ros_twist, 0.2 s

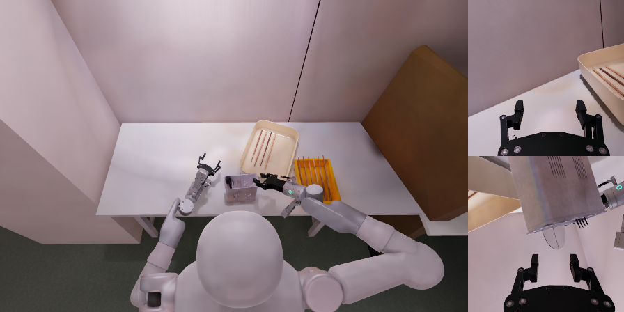R 439 -116 213, 57 67 -47, -62 73 28, 42. L 588 97 137, 90 -43 8, -39 -88 -26, 69. Camera -81 16 1206, 54 -2 -84, -4 -100 0

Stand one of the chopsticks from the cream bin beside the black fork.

right_twist: {linear: {x: 0.069, y: -0.029, z: 0.046}, angular: {x: 0.52, y: 0.34, z: -0.41}}
right_gripper: {position: 0.042}
left_twist: {linear: {x: 0.000, y: 0.000, z: 0.000}, angular: {x: 0.00, y: 0.00, z: 0.00}}
left_gripper: {position: 0.069}
